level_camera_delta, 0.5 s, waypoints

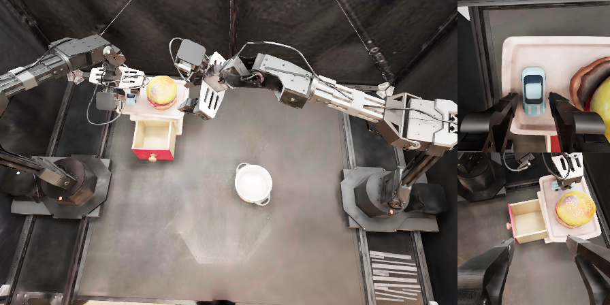R -98 553 364, -75 65 15, 19 0 98, 58. L -302 732 491, 0 100 5, 100 0 -8, 39. Camera 871, 2 93 37, 100 -2 0

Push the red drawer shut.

R500500500500500500501 L500463500500500500499
